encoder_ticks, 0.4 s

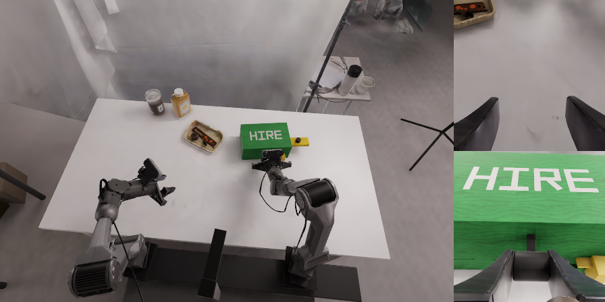R joints 39 110 -36 25 -38 -11, 414 -186 80, 86 10 -50, 11 -99 0, 28. L joints 13 57 -30 -52 56 89, 221 210 171, 46 -53 -71, -75 -66 0, 55. Camera -150 -30 1059, 51 2 -86, 6 -100 1
2496,3294,1638,2328,1613,1927,28,2197,2697,1711,1453,2681,3055,55

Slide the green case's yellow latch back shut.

2501,3312,1640,2325,1595,1938,55,2197,2697,1711,1453,2681,3055,55
